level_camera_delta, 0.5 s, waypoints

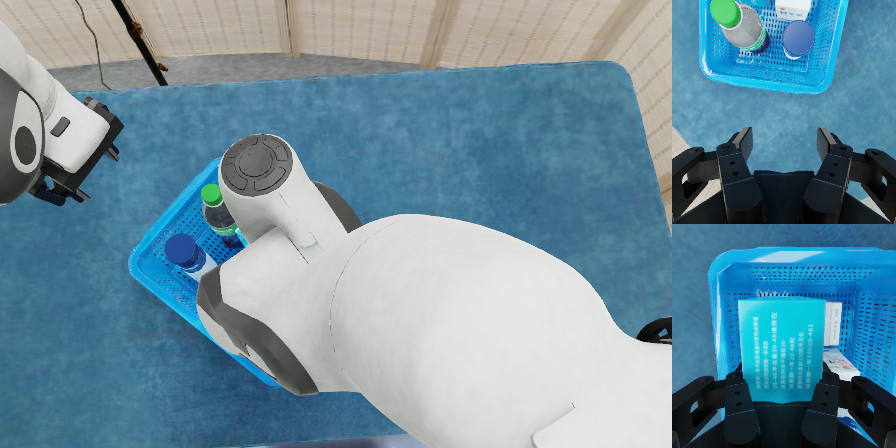R -76 784 198, 0 100 -1, -59 -1 -81, 46. L -324 658 275, 0 100 0, -49 0 -87, 58. Camera 974, 0 96 30, 100 0 0

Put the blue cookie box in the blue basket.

R499556501500501500501 L500500500500500500499
